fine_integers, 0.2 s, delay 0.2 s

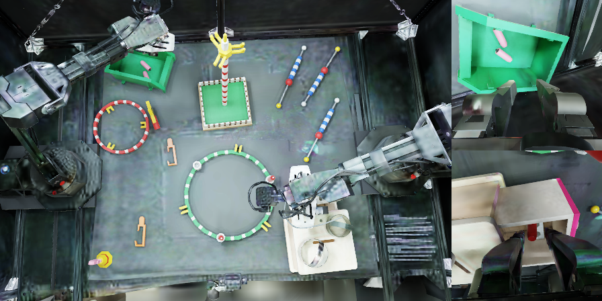R -103 -200 104, -3 -25 -97, 100 -3 -2, 24. L 331 244 132, 27 40 -87, -1 91 42, 25. Camera -165 19 1052, 21 -1 -98, -4 -100 0
-10315,-20007,10375,21212,20737,-2901,2363,33088,24356,13188,675,28057,6136,2523

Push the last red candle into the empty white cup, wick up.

-10491,-20495,8926,21083,20701,-3013,2520,33084,24356,13177,657,28062,6148,2593
